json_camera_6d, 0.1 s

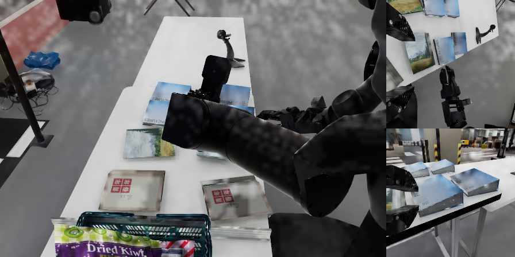R 249 -22 1134, -64 3 77, 42 85 33, 25. L 85 -17 791, 36 1 93, 90 27 -35, 80. Camera 764, 0 -78 -63
{"right": {"position": [0.249, -0.022, 1.134], "rotation": [0.639, -0.533, 0.555, 0.423, 0.846, 0.325], "gripper": 0.025}, "left": {"position": [0.085, -0.017, 0.791], "rotation": [0.256, -0.963, -0.085, 0.897, 0.270, -0.349], "gripper": 0.080}}

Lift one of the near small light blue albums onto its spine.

{"right": {"position": [0.245, -0.008, 1.152], "rotation": [0.646, -0.533, 0.546, 0.423, 0.846, 0.325], "gripper": 0.023}, "left": {"position": [0.085, -0.017, 0.791], "rotation": [0.256, -0.963, -0.084, 0.899, 0.269, -0.347], "gripper": 0.081}}
